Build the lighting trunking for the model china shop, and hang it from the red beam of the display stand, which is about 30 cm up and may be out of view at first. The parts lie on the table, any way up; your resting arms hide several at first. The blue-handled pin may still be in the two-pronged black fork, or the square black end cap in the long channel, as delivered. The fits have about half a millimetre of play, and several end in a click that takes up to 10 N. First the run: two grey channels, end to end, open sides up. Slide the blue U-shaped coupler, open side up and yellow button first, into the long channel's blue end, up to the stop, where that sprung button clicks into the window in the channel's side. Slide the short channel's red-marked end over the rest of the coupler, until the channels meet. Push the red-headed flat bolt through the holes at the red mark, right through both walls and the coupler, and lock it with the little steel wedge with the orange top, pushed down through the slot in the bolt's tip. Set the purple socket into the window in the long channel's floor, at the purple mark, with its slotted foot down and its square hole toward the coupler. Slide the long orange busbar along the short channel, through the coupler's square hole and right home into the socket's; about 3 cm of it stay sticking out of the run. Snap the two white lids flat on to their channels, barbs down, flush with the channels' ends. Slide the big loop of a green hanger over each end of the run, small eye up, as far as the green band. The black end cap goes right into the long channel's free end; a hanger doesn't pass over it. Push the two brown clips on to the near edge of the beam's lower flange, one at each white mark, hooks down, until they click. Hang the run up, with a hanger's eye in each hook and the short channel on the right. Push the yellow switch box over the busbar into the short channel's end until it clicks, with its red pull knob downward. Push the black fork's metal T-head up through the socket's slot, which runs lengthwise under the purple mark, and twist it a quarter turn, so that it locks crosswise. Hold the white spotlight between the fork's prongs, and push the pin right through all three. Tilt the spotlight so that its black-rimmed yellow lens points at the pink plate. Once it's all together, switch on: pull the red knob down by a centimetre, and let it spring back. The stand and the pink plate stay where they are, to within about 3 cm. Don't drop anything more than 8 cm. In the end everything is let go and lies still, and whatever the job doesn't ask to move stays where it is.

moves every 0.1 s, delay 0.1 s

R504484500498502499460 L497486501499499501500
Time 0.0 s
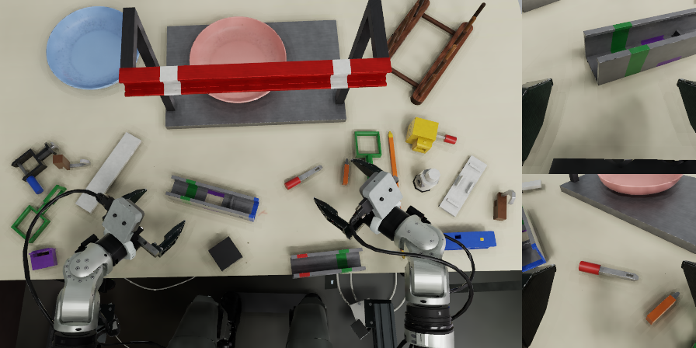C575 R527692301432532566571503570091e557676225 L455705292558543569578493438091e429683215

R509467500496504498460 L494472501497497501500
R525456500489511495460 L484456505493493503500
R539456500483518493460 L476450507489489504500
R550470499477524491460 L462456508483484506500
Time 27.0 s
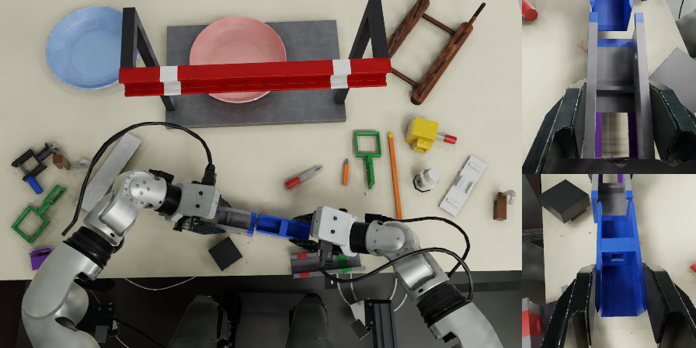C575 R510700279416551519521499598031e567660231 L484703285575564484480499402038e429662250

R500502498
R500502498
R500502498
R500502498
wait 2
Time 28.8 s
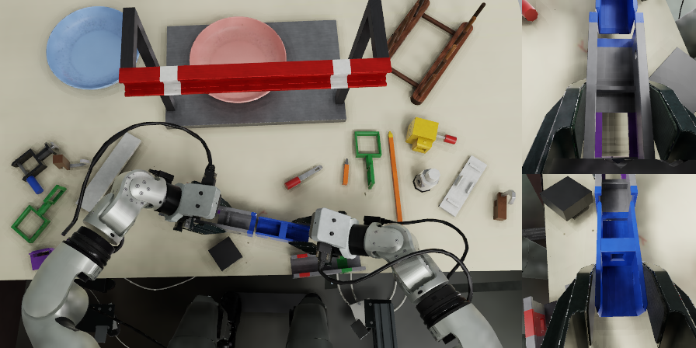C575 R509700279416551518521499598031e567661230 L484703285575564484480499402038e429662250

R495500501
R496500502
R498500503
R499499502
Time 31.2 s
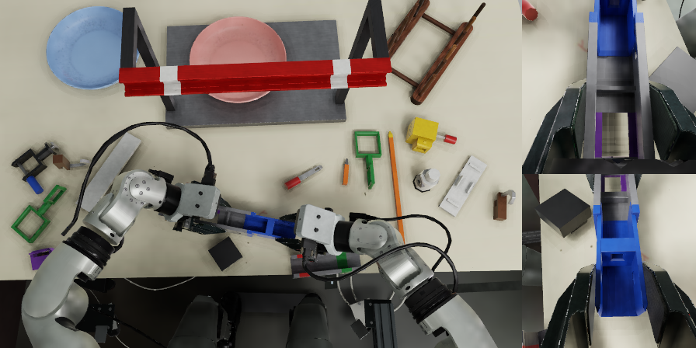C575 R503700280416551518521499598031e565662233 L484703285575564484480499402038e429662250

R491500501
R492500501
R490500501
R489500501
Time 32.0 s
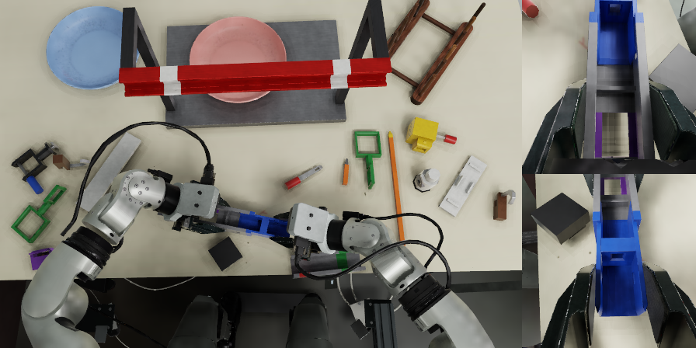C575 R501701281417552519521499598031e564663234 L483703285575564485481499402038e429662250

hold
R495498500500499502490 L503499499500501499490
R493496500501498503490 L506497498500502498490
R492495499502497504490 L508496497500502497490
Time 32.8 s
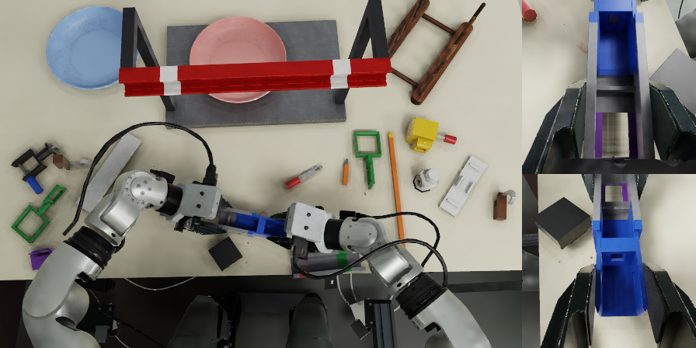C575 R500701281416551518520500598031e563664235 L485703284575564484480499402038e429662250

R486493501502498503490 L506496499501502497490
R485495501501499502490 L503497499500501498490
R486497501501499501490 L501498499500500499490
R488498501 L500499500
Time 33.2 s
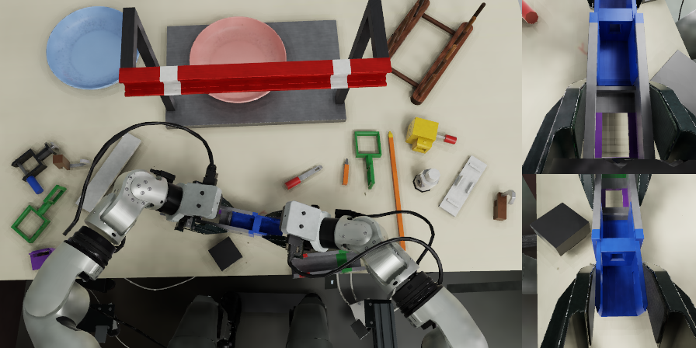C575 R497701282416551518521500598031e562664236 L484703285576563484480499402038e429662250

R491499501 L500500500500500500490
R493499500 L502500499
R494498500 L503499498
R493496499 L506498497500502498490
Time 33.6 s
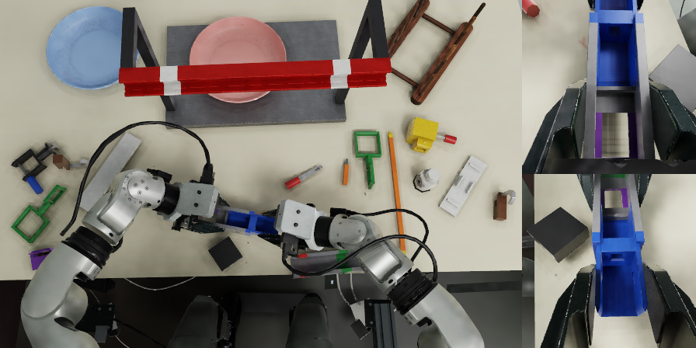C575 R496701282416551518521500598031e561665237 L483703285575564485481499402038e429662250

R491495499501498502490 L509497496500503497490
R489494498502498503490 L511497496500503497490
R488492498502497504490 L513496495500504496490
R487491498502497505490 L515495494500504495490
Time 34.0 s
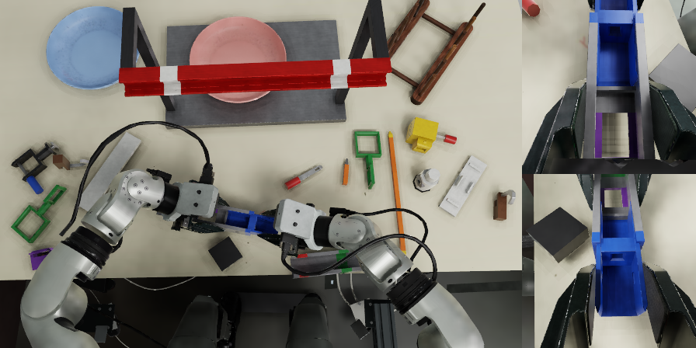C575 R496701282416552518521500598031e561665237 L483703285575564485481499402038e429662250

R485490497502496506490 L517494493500505495490
R483488497503496506490 L519493492500506494490
R481486497503496507490 L522492492500506493490
R479485496504495508490 L524491491501507492490
R477483496504495509490 L526490490501508491490
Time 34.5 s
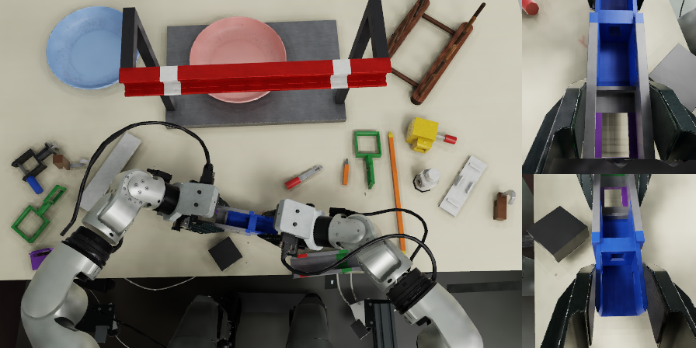C575 R496701282416552518521501598031e561665237 L483703285575565485481498402038e429662250

R500500500500500500490 L500500500500500500490
hold
R498499500 L502499499
R497499500 L503500499
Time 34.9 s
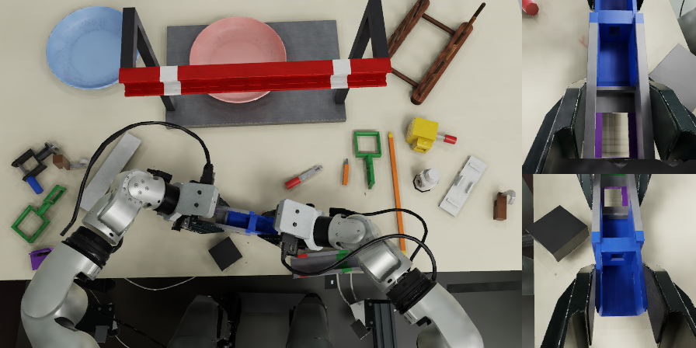C575 R496701282416552518521500598031e561665237 L483703285575565485481498402038e429662250

R497498500 L503500499
R497498499500499501540 L503499499
R497498499500499501540 L503499499
R498499499500500501540
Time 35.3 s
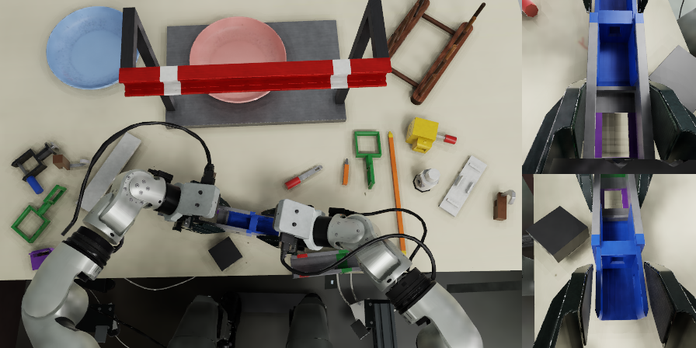C575 R495701282416552517520500598056e561665237 L484703285575564484480498402038e429662250

R500500500500500500521 L498501501
R500500500500500500506 L498501501
L498501501
hold
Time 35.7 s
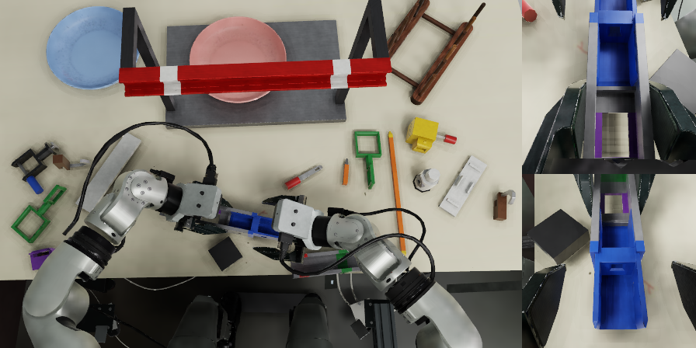C575 R495701282416551518521500598077e561664237 L484703285575564484480498402038e429662250

hold
R505495499
R511491498
R514487497
R515486497500500499500
R521480494500498492500
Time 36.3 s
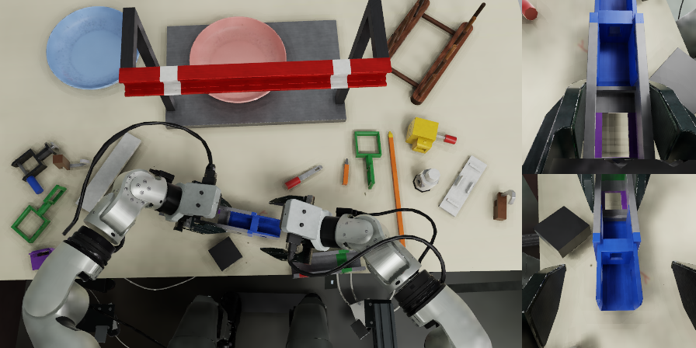C575 R500697281416552518520500598077e564660236 L484703285575564484481498402038e429662250

R527475491500496485500
R535471486499493473500
R538471482498490465500
R542486479498490459500
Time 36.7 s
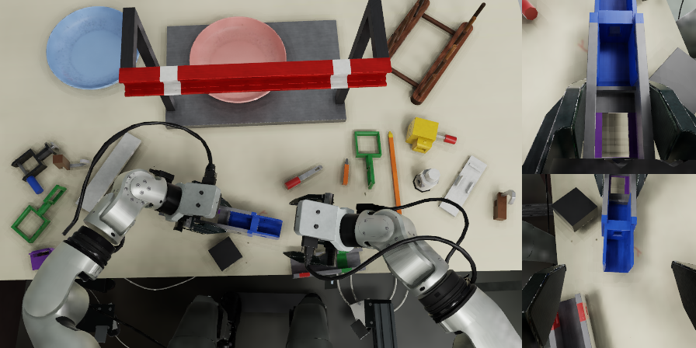C575 R510686277432573512510494599077e567649236 L484703285575564484481498402038e429662250

R544503478497491457500
R545521481497492458500
R545530484498493459500
R539531487499495466500
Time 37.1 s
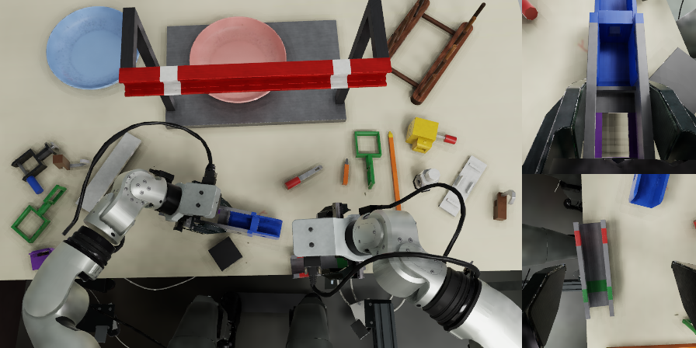C575 R524689270473596502494496600077e567639239 L484703285575564484481498402038e429662250

R533528490500496472500
R521517496500498483500
R512508500501500491500
R506502503501501497500
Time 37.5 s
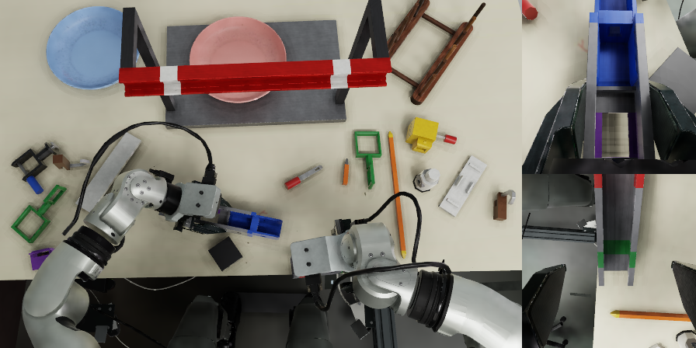C575 R531696266496600500487499599077e565639241 L484703285575564484481498402038e429662250

R504501503
R504500503
R504500503
R503500503
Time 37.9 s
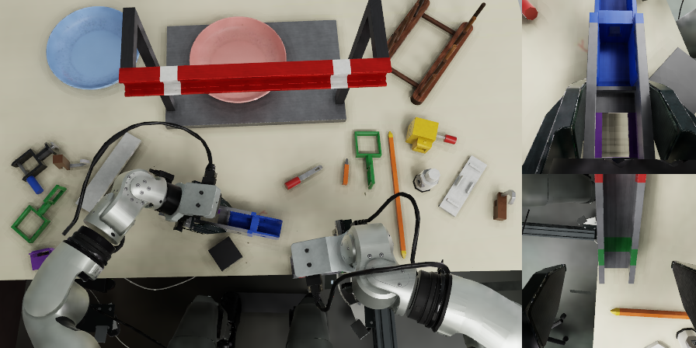C575 R532696267497600501487499599077e565639242 L484703285575564484481498402038e429662250

R502501502
hold
hold
hold
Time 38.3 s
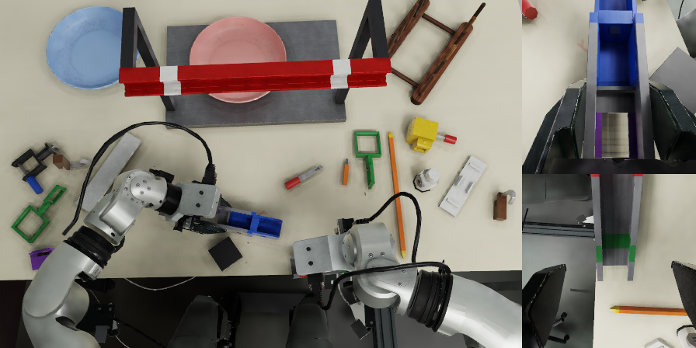C575 R532696267498600501488499599077e565640242 L484703285575564484481498402038e429662250

hold
R500513500
R500527500
R500531500
R500526502
R500519503
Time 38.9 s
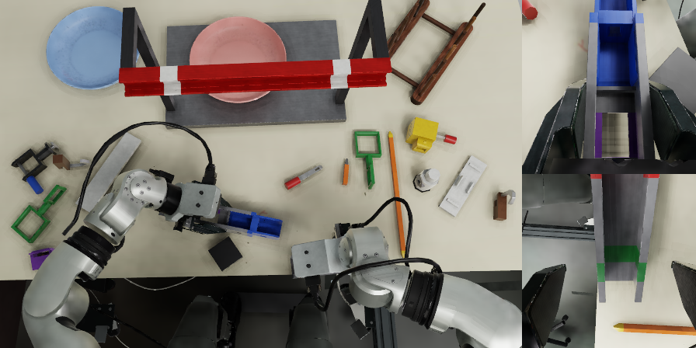C575 R532706266497600500489500599077e564645242 L484703285575564484481498402038e429662250

R500515502
R500508501
R500503501
hold
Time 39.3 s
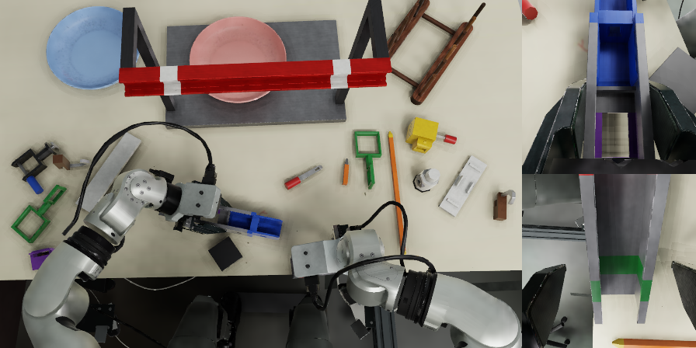C575 R533709267498600501489499599077e564647242 L484703285575564484481498402038e429662250

hold
hold
R499500500500500500460
R499500500500500499460
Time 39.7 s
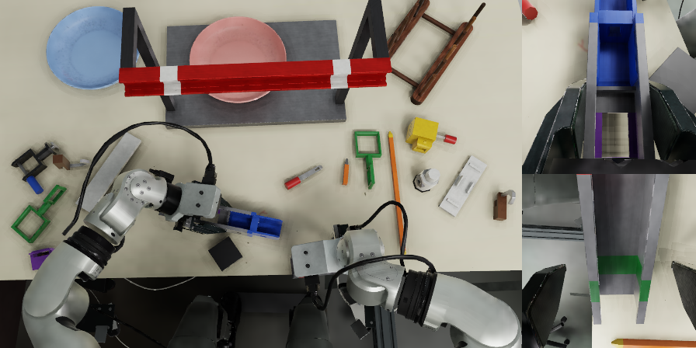C575 R533709267498600501489499599064e564647242 L484703285575564484481498402038e429662250

R499500500500500499460
R500499500501500500460
R500500500501500500463
R500499500500500500463
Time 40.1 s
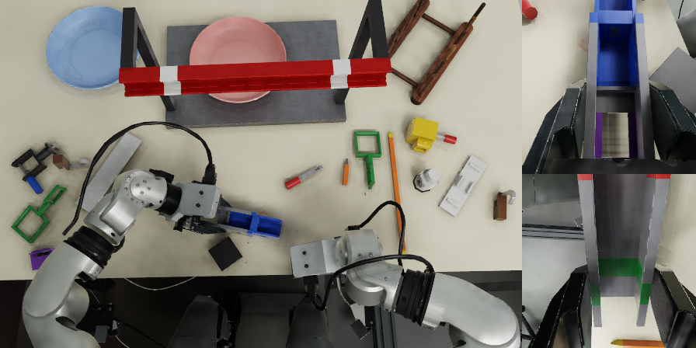C575 R532710267498600501489499599038e564647243 L484703285575564484481498402038e429662250

R500500500500500500463
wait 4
R500493500
R500486500
R504483509500502500490 L506500502500498500490
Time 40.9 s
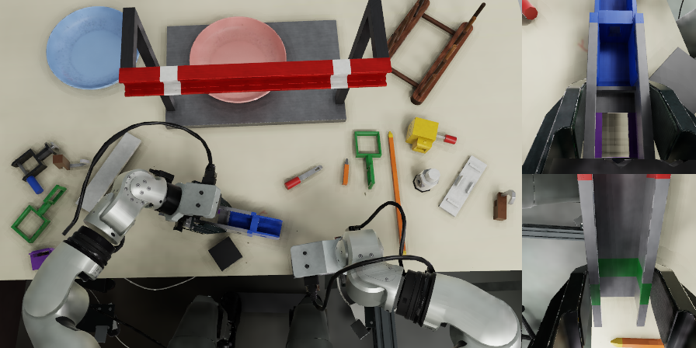C575 R533708267498600502488498599038e564646243 L484703285575564484481498402038e430662250

R509486517499505501490 L511500505500496500490
R519492536499509501490 L519501509500493499490
R527496550499512501490 L524501511500492499490
R519499549500511501490 L525501511500492499490
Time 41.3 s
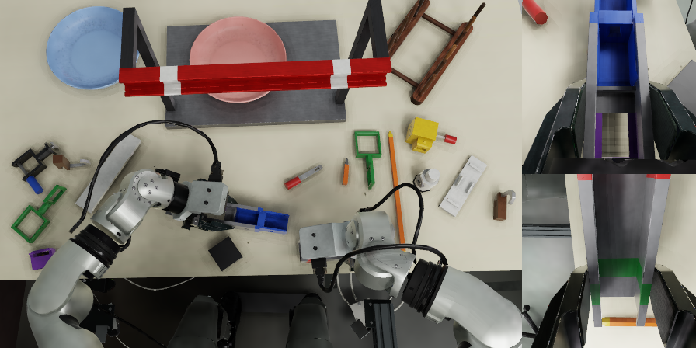C575 R538704277498600501497499600038e563645244 L489703287576564490487499401038e431663251

R510500542501510500490 L523500511500492499490
R504499524500506500490 L515500506500495499490
R504499512500503499490 L507499503500497499490
R504498504 L503499501
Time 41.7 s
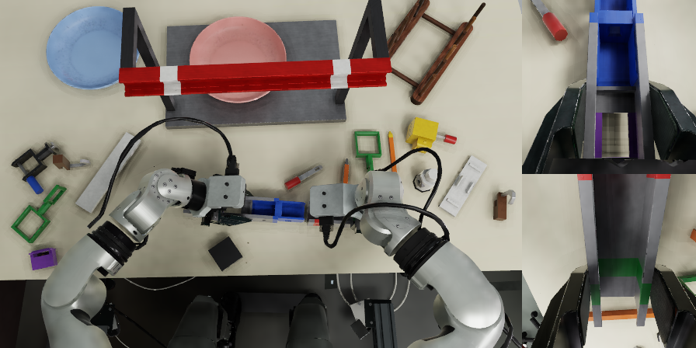C575 R540705287498600500505500600038e559646248 L494704290577564495494500400038e434664253

R500498502 L503498500
R500497503 L502498499
R499497503 L502498499
R500498502 L502499499
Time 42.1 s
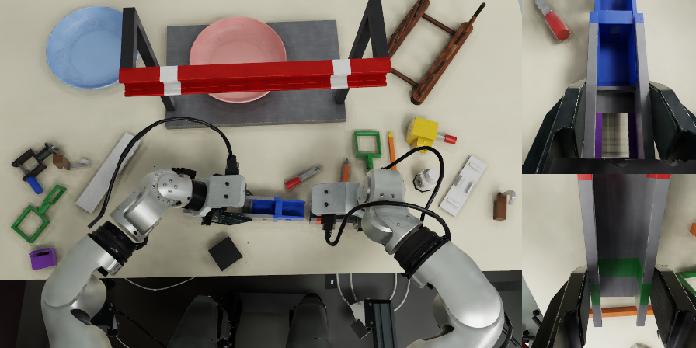C575 R540705287499600501505499600038e559646249 L495704290577563495494500400038e434664253

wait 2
R498499499
R496498498501501500490
R494498498
R493499499
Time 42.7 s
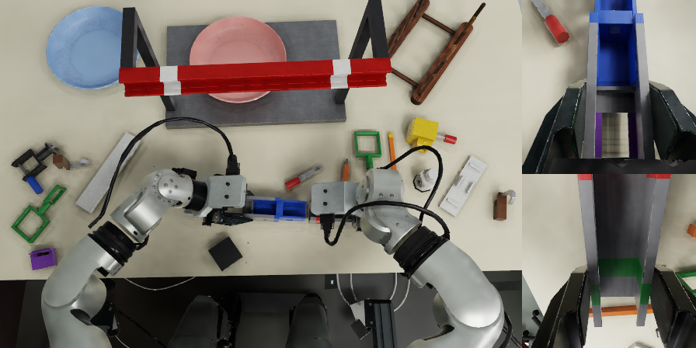C575 R540704287499600501506499600038e559646249 L495704290577563495495500400038e434664253

R494499501
R493499500
R495499501
R497500502
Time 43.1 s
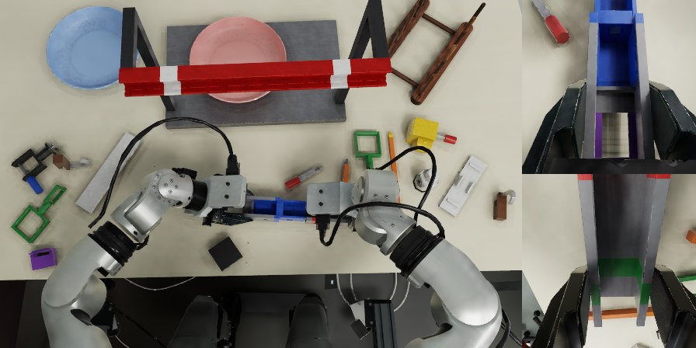C575 R538704287499600501506499600038e558646249 L495704290577563495495500400038e434664253

R497499502
R499497500
R499498498
R499499497
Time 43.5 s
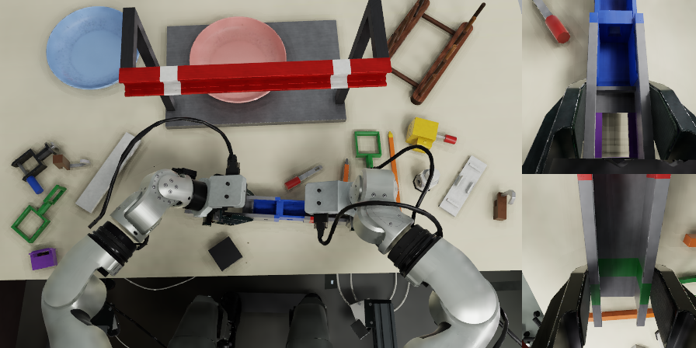C575 R538704287499600501506499600038e558646250 L495704290577563496495500400038e434664253

R499501498
R499503498
R499504500
R498503502
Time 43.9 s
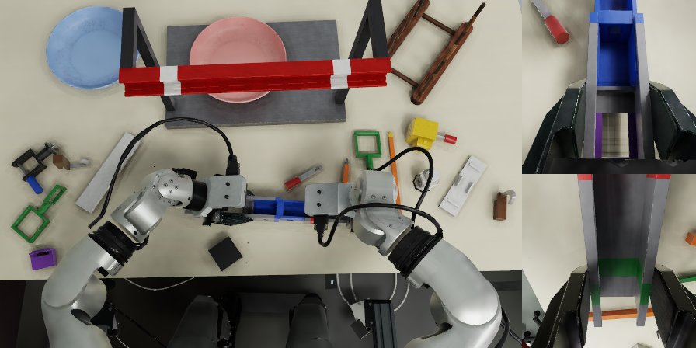C575 R538704287499600502506499600038e558646249 L495704290577563496495499400038e434664253

R498501502
R499499502
R498498500
R496499500
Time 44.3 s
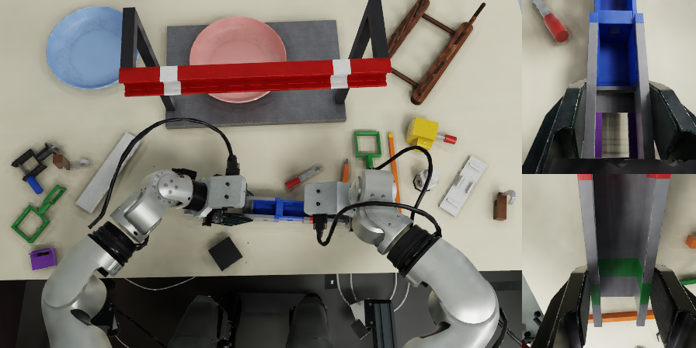C575 R537704287499600501506499600038e558646250 L495704290577563496495499400038e434664253

R495499500
R495499500
R493499500
R492500500
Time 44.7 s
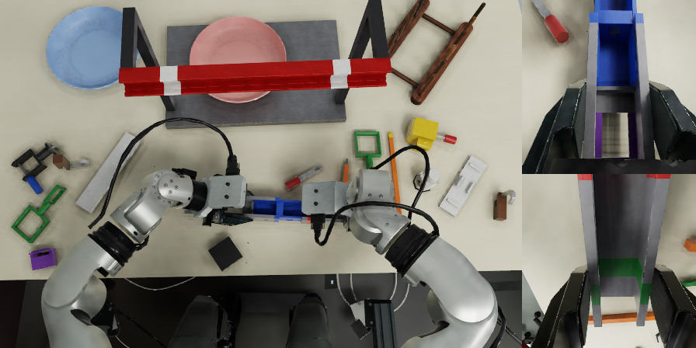C575 R536704287499600501506499600038e557646250 L495704290577563496495500400038e434664253

R491500501
R491500501
R492500500
R493500500
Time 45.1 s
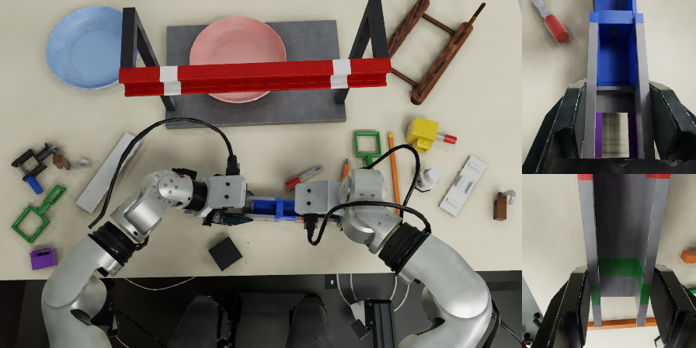C575 R533704287498600501506499600038e556646251 L495704290577563496495500400038e434664253

R493499500
R491499500
R492500500
R491500500
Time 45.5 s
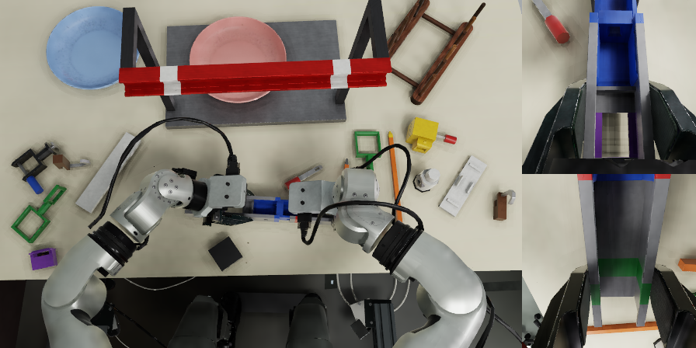C575 R531704287498600501506499600038e554647253 L495704290577563496495500400038e434664253

R491500500
R492500501
R492500501
R492499501
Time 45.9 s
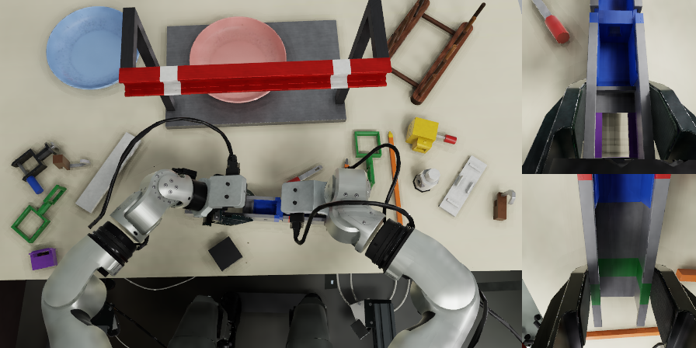C575 R527704288498600501506499600038e553647254 L495704290577563496495500400038e434664253

R494499500
R495499500500499500490 L502499499
R493499500501498501490 L505497499500501499490
R491499500500497502490 L507496498500502498490
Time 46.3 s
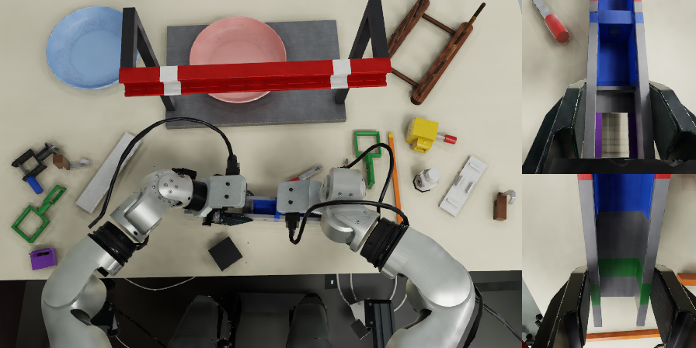C575 R527704288499600501507499600038e552647254 L495704290577564496495499400038e434664253

R488499500500497503490 L509495497500503497490
R486499500500496503490 L511494496500503496490
R500500500500500500490 L500500500500500500490
R500500500
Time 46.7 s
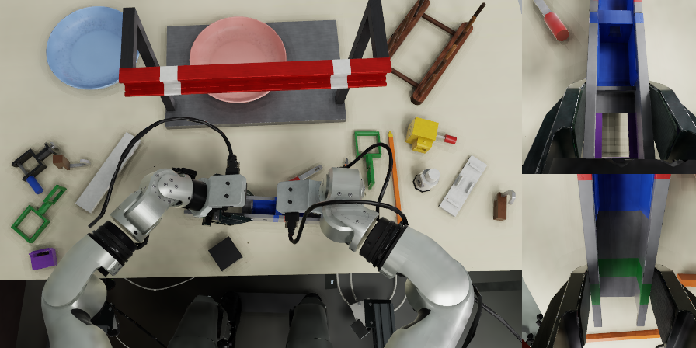C575 R527704288499600501507499600038e551647255 L495704290577564495495499400038e434663253

R498500500
hold
R498500500 L502499499500501500526
R498500500 L502499499500501499526
R498500500 L501500499500500499522
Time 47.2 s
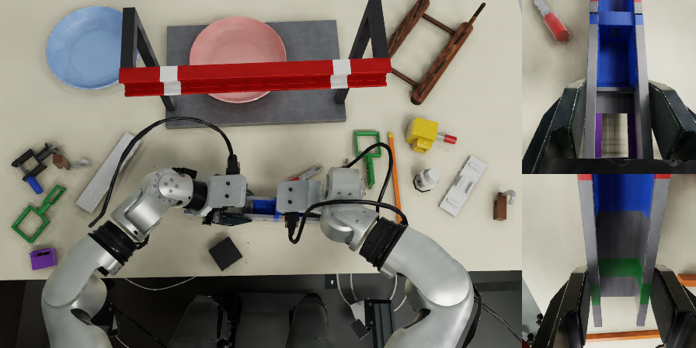C575 R526704287499600500507500600038e551648255 L495703290577563495494499400058e435663253

L499501500500499500505
L498502500
L498502500
L498502500
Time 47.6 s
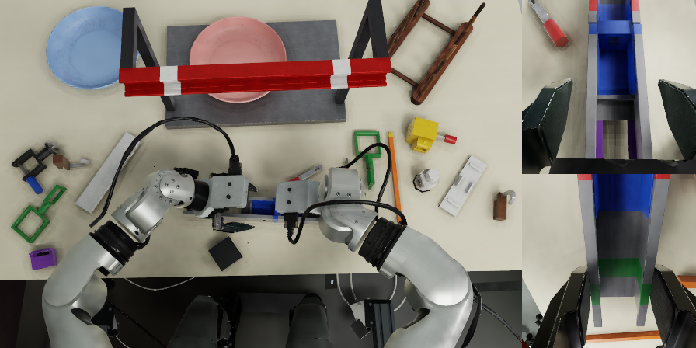C575 R526704288499600501506499600038e551648255 L495703290577563495494499400063e434663253

L494496501
L490490501
L483481500
L480473500
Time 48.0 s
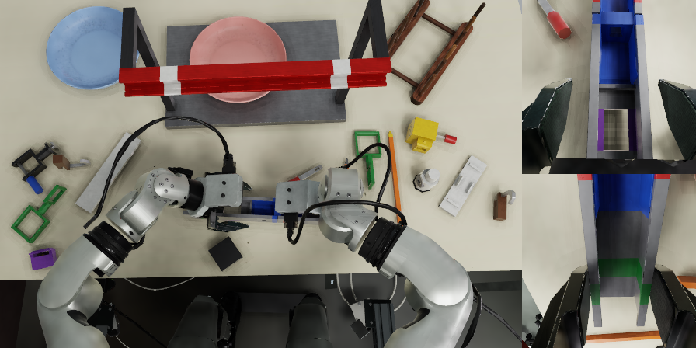C575 R526704288499600501506499600038e551648255 L491701290577564496496499400063e432662252

L487479501
L497488500
L502496500
L501497500
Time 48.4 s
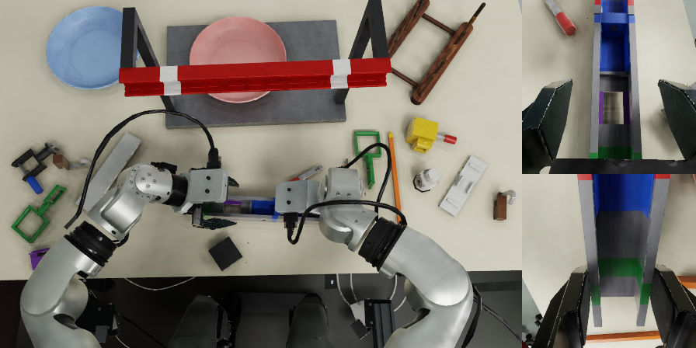C575 R526704288499600501506499600038e551648255 L488697290577564496495499400063e430659251

L501497501
L501497501
L501498501
hold
hold
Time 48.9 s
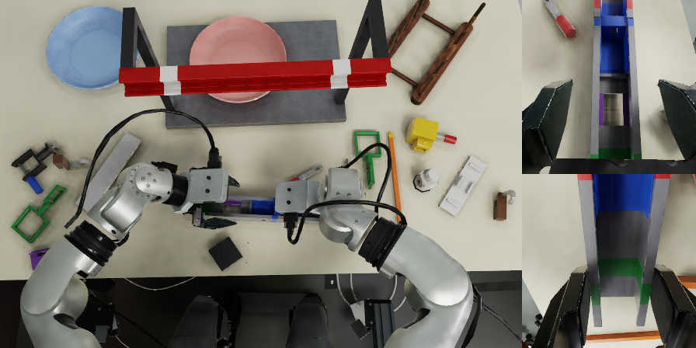C575 R526704288499600501506499600038e551648255 L488696290577563496495499400063e430661251

hold
Le505514497
Le510527494
L498500502e513529494
L495497505
L496500502
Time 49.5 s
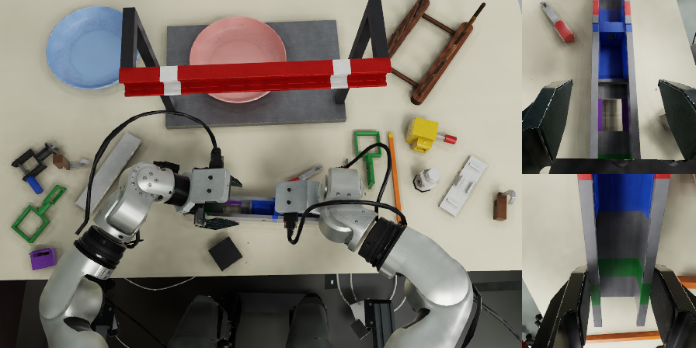C575 R526704288499600501506499600038e551648255 L489695291578563496495501400063e432666250

L498505497
L500505496
L500504497
L500502498
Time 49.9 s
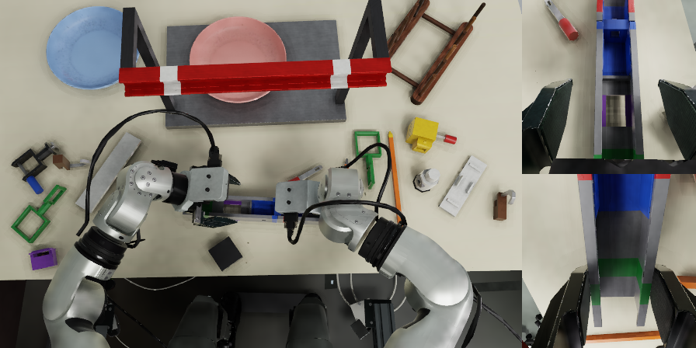C575 R526704288499600501506499600038e551648255 L488696291578563496495499400063e433667250

hold
hold
hold
hold
